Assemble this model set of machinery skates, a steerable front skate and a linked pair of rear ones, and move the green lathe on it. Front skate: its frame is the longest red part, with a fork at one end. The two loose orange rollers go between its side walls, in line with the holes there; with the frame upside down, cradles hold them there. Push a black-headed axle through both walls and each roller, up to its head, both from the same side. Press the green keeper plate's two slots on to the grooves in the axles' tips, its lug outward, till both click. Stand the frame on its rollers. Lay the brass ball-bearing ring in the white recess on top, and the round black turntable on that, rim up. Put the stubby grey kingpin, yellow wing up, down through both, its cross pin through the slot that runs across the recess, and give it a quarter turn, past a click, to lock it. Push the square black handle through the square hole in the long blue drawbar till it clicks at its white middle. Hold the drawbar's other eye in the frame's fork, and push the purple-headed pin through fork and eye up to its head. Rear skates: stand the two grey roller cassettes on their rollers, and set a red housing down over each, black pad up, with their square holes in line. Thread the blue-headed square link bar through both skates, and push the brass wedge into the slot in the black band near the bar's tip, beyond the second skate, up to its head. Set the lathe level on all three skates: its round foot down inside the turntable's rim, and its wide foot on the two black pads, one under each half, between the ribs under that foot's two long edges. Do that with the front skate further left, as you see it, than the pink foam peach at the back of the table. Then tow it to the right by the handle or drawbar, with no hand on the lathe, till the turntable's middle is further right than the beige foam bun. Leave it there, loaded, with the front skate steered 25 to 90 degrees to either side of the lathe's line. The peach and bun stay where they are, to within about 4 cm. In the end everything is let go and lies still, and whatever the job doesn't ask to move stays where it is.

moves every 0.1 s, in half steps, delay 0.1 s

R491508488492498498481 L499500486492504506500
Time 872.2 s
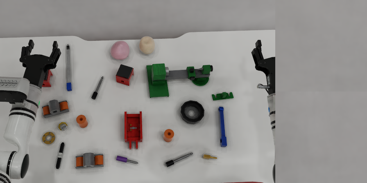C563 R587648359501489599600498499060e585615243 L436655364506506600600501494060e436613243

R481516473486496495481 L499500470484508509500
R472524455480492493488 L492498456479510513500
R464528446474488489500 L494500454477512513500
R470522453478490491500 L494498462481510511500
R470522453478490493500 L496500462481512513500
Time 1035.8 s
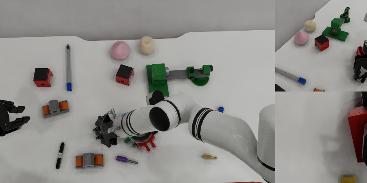C563 R471695312445582514530535411018e552597274 L434653311557574536553501415025e392555243

R500502498502496500483
hold
hold
hold
hold
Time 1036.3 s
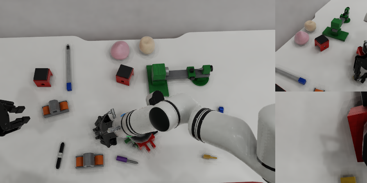C563 R470695312445582514531536412018e552597274 L434653311557574536553501415025e393554243

R502486500 L516492501496502500493
R502470500 L530484501492502502493
R504466502508492498490 L548470504488504503495
R506470502516484497490 L558464503484504503500
R506476500516484497490 L556464504488506501500
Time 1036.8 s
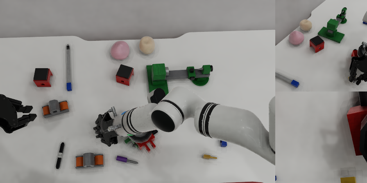C563 R472691312446583515533537413018e556594278 L441650310557577530553493416018e394550247

R506480502516482497490 L554466504488506503500e515474527
R506482502518480497490 L558466501484506503500e519478529
R508480502518482499490 L568460505486508501500
R504486498512488499490 L542476504492506502500
R504488498512488499490 L540478500492506502500
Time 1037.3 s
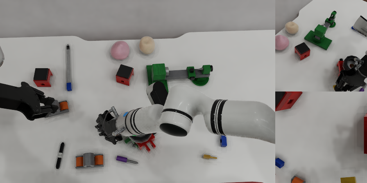C563 R474686312446582519546548425018e562590282 L456640312557581517550483415018e400542256

R508486498516484497490 L550472498484504503500e521490527
R512484501518482497490 L568460503484506503500e526492535
R508490498510488498490 L542474504494506502500
R508492498510488498490e520512495 L540476502492504500500
R508488498516484499490e526514493 L550472500484502501500
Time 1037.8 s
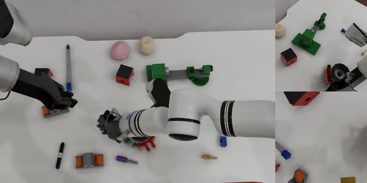C563 R476684312445581522555555437018e566589283 L466635311555583507549474417018e405540262

R510484498518484499490 L568460505484506501500
R506490498510490498490 L542476502492506502500
R510490498510488498490 L542480502490504502500e523512525
R512486499518482497490 L554478500484502503500e536518536
R512486499518482497490e528510491 L566472503488506499500
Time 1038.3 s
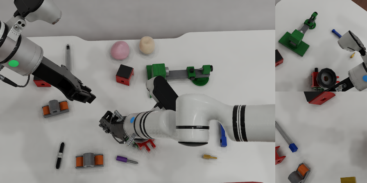C563 R478680312444578526563561452018e571590282 L478628311554584495548464420018e412540270

R512484495520480497490 L546498498494504500500
R516478501524478499490 L530518497496502500500
R518476499528476497490 L514518497
R520478497528476497490 L506506500
R518478495528474497490
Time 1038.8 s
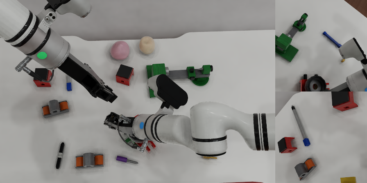C563 R482676312440574531572567480018e579592280 L488628311554583489546460421018e419543275

R520478497528474497490
R518478497528476499490e543514476
R518478495528476499490e543516472
R518478497528478499490 Le496510500
R516476499530478499490 Le494510498
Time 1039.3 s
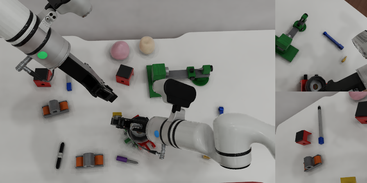C563 R487670312435566536574566514018e589594275 L487628311554584490546460421018e419543276

R516476497530478499490
R518478495530478501490
R518478495532480501490e540518456
R520478497532482501490
R516476497532482501490
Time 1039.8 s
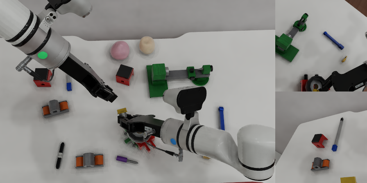C563 R491664312427555541569556546018e599597267 L488628311554584490546460421018e418544275

R518478499532482501490
R518478499532482503490
R522480501532484503490
R520480499534486503490
R516478497534486503490
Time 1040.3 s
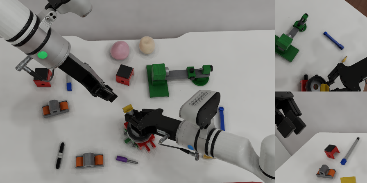C563 R496658312419540544557536574018e604603252 L488628311554584490546460421018e418544275

R516478499534488505490
R518476501534488505490
R510486498518494505490e491512470
R508488500516496505490
R508486496520494505490
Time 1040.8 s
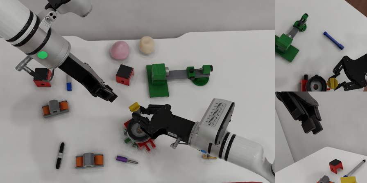C563 R499654312415527544550519585018e603609239 L488628311554584490546460421018e418544275

R512486501520494505490
R506490500512496505490
R504488500512498505490
R506486498518496505490
R508486498520496505490
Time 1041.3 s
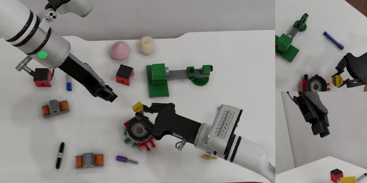C563 R501651311412517544545505589018e599611235 L488628311554584490546460421018e418544275

R506488500514498505490
R502492500504498504490
R500494502
R498494502
R500494502
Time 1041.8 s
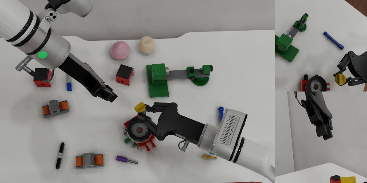C563 R502650311411513544544501590018e597613234 L488628311554584490546460421018e418544276

R500496500
R500496500
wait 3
L514512503
L526526505
L542538508498500500500
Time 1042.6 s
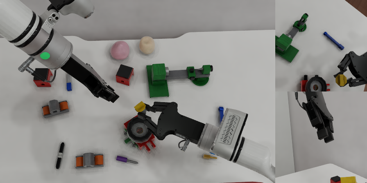C563 R502650311411513544544501590018e597613234 L489630311554583489546460421018e419545276

L544542508
L532530505
L522526503
L520528503
L520526501
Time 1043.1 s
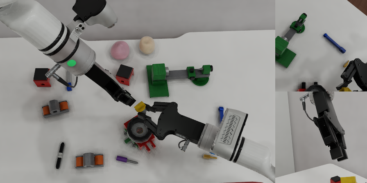C563 R502650311411513543544501590018e597613234 L497638313554583489546459421018e425550280

L512516501
L508514500
L508514500
L508516498
L504510500e500516500
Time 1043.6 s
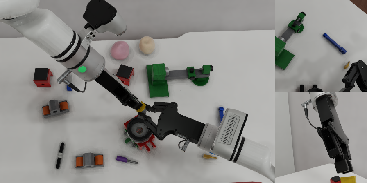C563 R502650311411513544544501590018e597613234 L501642312554583489546459421018e427553281

L504510500e500516500
L508510498
L506510498
L504508500500498500491
L502506502500498500491
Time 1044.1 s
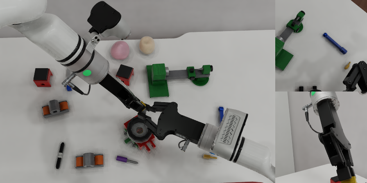C563 R502650311411513544544501590018e597613234 L502644312554583489546459421017e428556282

L500506500500500500485
L500504500500500500490
L500502500500500500494
L498502500500500502494
L498502500500500502494
hold
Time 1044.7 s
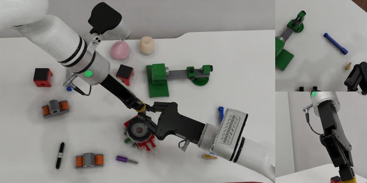C563 R502650311411513543544501590018e597613234 L502645312554583489547459422006e428556282

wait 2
R500498500500500500514
R500498500500500500511
R500500500500500500509
L504498500
L504498500
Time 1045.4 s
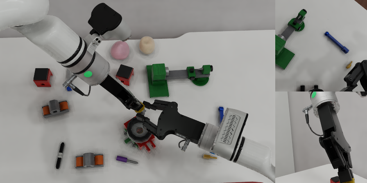C563 R502649311411513544544501590028e597612234 L502645312553584489547460422006e428556282

L502498500
R512498495
R525496487
R541494482
R549494480
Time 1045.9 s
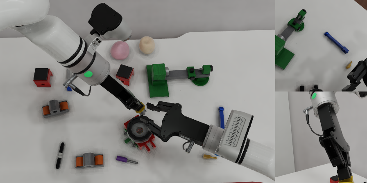C563 R505649310411513543544501590028e600611233 L502645312554584489547459422006e428556282

R559498489496500492500
R566502497493500484500
R570504505493500478500 L500510500502500504494
R572508509493498476500 L502522500504500508494
R568508511493496478500 L500530500505500512494
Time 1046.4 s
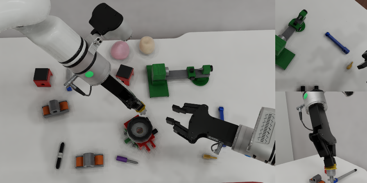C563 R521649309413524543545502590028e612603231 L502646313552585490548461422006e429556282

R567508513493498478500 L500542498509500516494
R569508513493498478500 L500552500513502521494e526504509
R569508513493496478500 L500556496513504523494e532510511
R569508513491496478500 L502556498513502523494
R571508513491498478500 L502558498513502523494
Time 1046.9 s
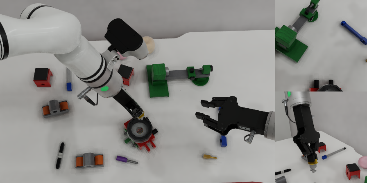C563 R538650313419543539543501590028e623589237 L502658313538593498555476420006e435556284

R571510513493498478500 L502556498511504523494
R571510513491496478500 L502552498511504523494e550522508
R573510515491496478500e514440537 L502550500513502523494e548530506
R571508515491498478500 L502550498511504521494
R542506508495498488500 L500530494505504512494
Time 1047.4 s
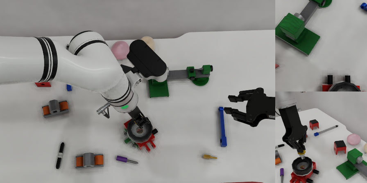C563 R556652317428560533542500591028e628575245 L502671313520598508558495419007e446559286

R534504505496498490500 L498520500502502506494
R538506506495498488500 L498518504e494534496
R542504510495498486500 L498520500502500502494e490540494
R534504505494498490500 L496518496
R528504503496498492500 L498514496
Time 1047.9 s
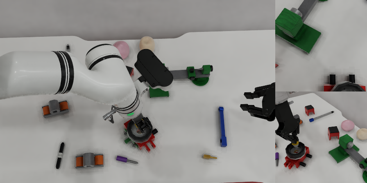C563 R566653319434569530541500591028e629568249 L502676313515598511557500418007e449565286

R520504501498500494500 L500510500500500502494
R516504501498500496500 L498506502e492528494
R516504501498498496500 Le488530491
R518504503496498494500 L496504498
R516502501496500494500 L498502498
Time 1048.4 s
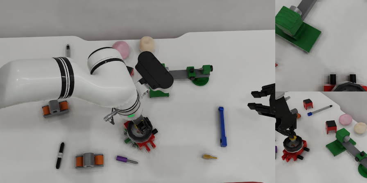C563 R570653320437572528541500591028e628566251 L502677313515598511557500418007e448569285

R516502501498500494500
R512504499 Le494518496
R506502500 Le494518496
R504502498
hold
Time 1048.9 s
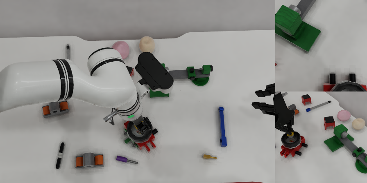C563 R572653320439574528541500591028e628565252 L502677313515598510557500418007e447571285

hold
hold
hold
hold
hold
hold
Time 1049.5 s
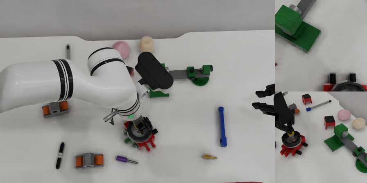C563 R573654320439574527541500591028e628565252 L502677313515598511557500418007e446572284

L500504498506500492494
L500508496513500483494
L494512492513502481494
L494510492513502481494
L498508494507502488494e457534476
L498510494e479530481
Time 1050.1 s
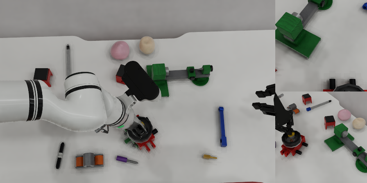C563 R573654320439574527541500591028e628565252 L502679312528594520556501417006e436575281

L502506498
L498504498
L498502498
L496500498
L496500496
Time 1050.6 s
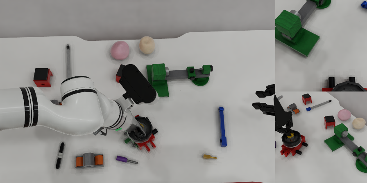C563 R573654320439574527541500591028e628565252 L502680312529594520557500417006e434578279

L496502498e492512492
L498504498e494514492
L502504498
L502504502
L502502506
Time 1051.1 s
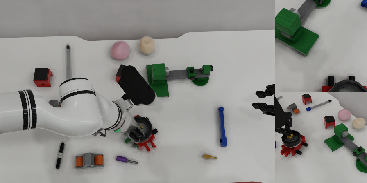C563 R573654320439574527541500591028e628565252 L501681312528594520556500417006e433580278

L504500506
L504500506
L504500502
L504502500
L502502500
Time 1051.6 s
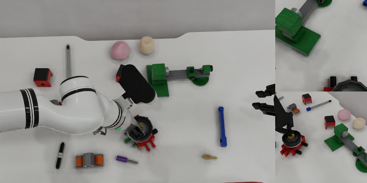C563 R573654320439574527541500591028e628565252 L501682313528594520557500418007e434580278

L500500500
L498500498
L496502498498500502494
L500502500494500510494
L502504502491500516494
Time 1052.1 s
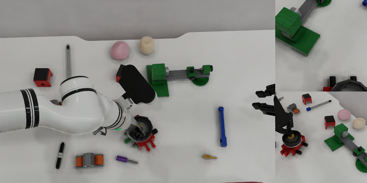C563 R573654320439574527541500591028e628565252 L501682312527594519557500418007e435580279

L508502502489500516494
L508502504489500516494
L506502504493498512494
L506502502496498506494
hold
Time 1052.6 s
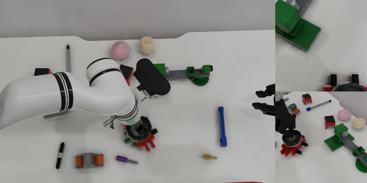C563 R573654320439574527541500591028e628565252 L502683313515598511557500418007e446579282

hold
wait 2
L502504500
L502510500502502498494
L502514502504502496494
L500516502
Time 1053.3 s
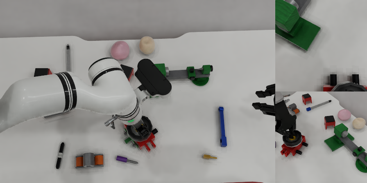C563 R573654320439574527541500591028e628565252 L502685313516598512557501418007e447579282

L500510502
L500504500
hold
hold
L500502502500492498494
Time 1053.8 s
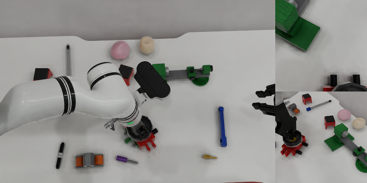C563 R573654320439574527541500591028e628565252 L502686313516598512556501417007e447580281

L498502502500484498494
L498500502502474500494
L498500502502468500494
L498502500500468500494
L498502498500468500494
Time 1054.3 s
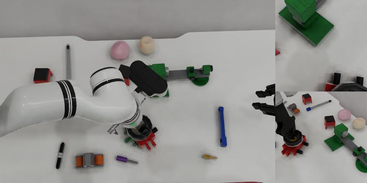C563 R573654320439574527541500591028e628565252 L502686314515598516573500432007e447581281

L500502498500466502494
L500502498500466502494
L500502498500466500494
L498500498500466500494
L498502498500466502494
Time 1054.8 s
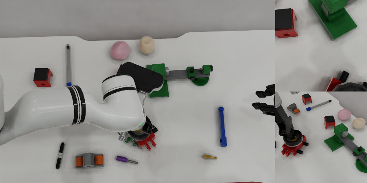C563 R573654320439574527541500591028e628565252 L502686314508598520593500463007e450582281

L498502498500466502494
L498502498500466500494
L498502498500466500494
L498502498500464502494
L498502498500464502494
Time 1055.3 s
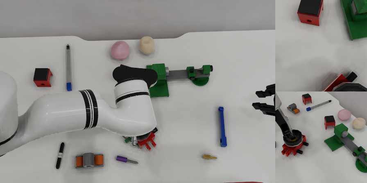C563 R573654320439574527541500591028e628565252 L502686314501598522600500495006e455584280

L498502498500466502494
L496502498498466500494
L496502498498464500494
L496502498500462500494
L496502498500464502494
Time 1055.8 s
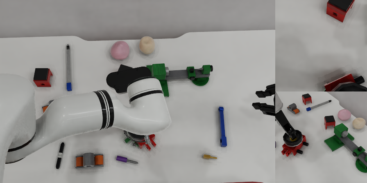C563 R573654320439574527541500591028e628565252 L502686314496598521597499524007e460585279

L496502498500466502494e530492499
L496502498500464502494e530490501
L496502498498464502494
L496502498498472502494
L496502496500478502494
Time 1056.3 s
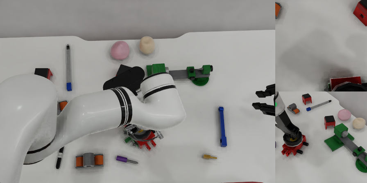C563 R573654320439574527541500591028e628565252 L502686314489598518584499554007e466584278

L496502496500488500494
L496502498
L496502498
L496502498
L496502498
L496502498
L496502498
L496502498
L496502498
L496502498
L496502496
L496502496
L496502498
